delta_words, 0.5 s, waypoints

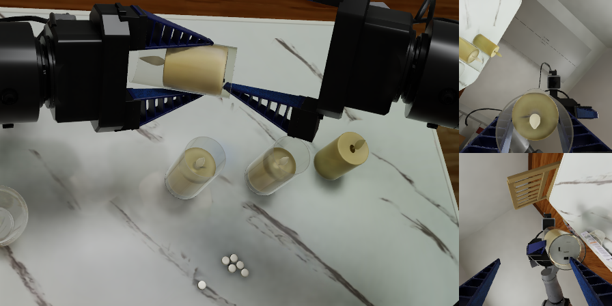R 160 436 287, -85 41 33, 16 80 -58, 103. L 136 491 280, 96 7 27, -12 -79 61, 52. Camera 716, 30 89 35, 95 -32 0

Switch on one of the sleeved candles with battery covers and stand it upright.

R left 3 down 2 away 1 tipaway 0 open 1 L left 2 down 2 away 1 tipaway 0 close 41
